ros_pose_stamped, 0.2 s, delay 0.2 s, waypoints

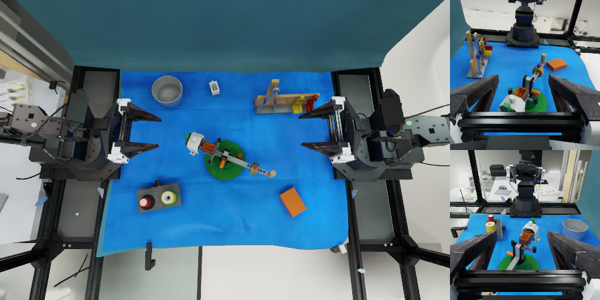R -5 -178 293, -1 100 -2, 100 1 0, 63. L -2 185 268, 0 -100 -7, -100 0 7, 63. Camera -167 21 772, 23 -2 -97, 0 -100 2
right_pose: {position: {x: -0.0047, y: -0.1782, z: 0.2927}, orientation: {x: -0.500, y: -0.507, z: -0.493, w: 0.499}}
right_gripper: {position: 0.0628}
left_pose: {position: {x: -0.0021, y: 0.1853, z: 0.2675}, orientation: {x: 0.535, y: -0.500, z: 0.463, w: 0.499}}
left_gripper: {position: 0.0634}

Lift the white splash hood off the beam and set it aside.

left_pose: {position: {x: 0.0085, y: 0.1626, z: 0.2504}, orientation: {x: 0.566, y: -0.558, z: 0.438, w: 0.421}}
left_gripper: {position: 0.0559}
